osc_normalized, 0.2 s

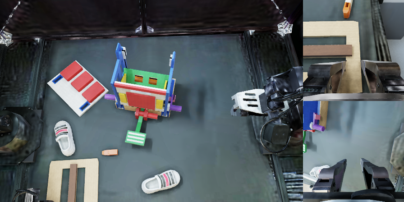R 2 -273 183, 0 29 -96, 4 -96 -29, 29. L -254 279 13, 2 -72 -70, -100 -1 -1, 24. Camera -231 -17 837, 39 0 -92, -3 -100 -1

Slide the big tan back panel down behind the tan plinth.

[0.000, 0.000, 0.000, 0.000, 0.000, 0.000, 0.03, -0.004, -0.006, 0.073, 0.004, 0.012, 0.001, 1.00]
